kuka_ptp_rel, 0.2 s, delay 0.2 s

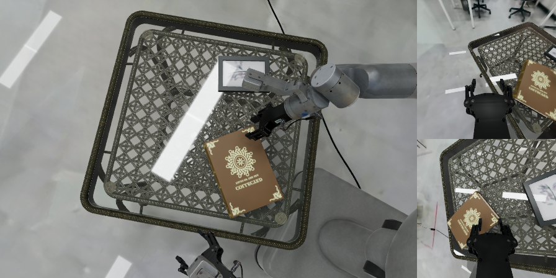R joints 31 34 -38 -99 109 54 -54, 481 -103 97, 41 38 -83, 17 -92 -34, 47. L joints 7 23 2 -125 -31 61 10, 464 237 142, 80 -12 -59, -15 -99 0, 69. Camera 481 136 937, 10 -17 -98, -86 -51 0

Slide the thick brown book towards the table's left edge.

R: PTP_REL {A1 -2.24, A2 4.65, A3 -3.50, A4 -6.63, A5 -12.81, A6 -0.40, A7 13.32}
R: GRIP(50.0)
